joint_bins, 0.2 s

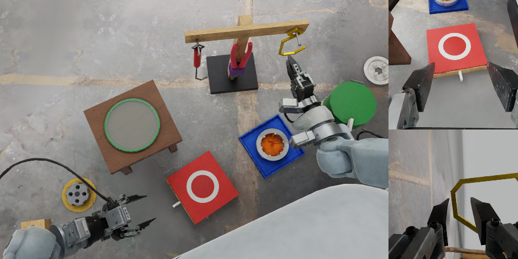R joints -70 35 -27 83 -15 -24 59, 418 -390 229, 99 -9 -9, 9 0 100, 25. L joints 84 -29 -8 -108 -9 -5 49, 204 123 222, 0 -77 -64, -100 0 0, 59. Camera 123 30 1200, 22 -10 -97, -40 -92 0

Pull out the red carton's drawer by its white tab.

117 124 128 135 130 125 138 64 124 122 134 123 141 147 123 150
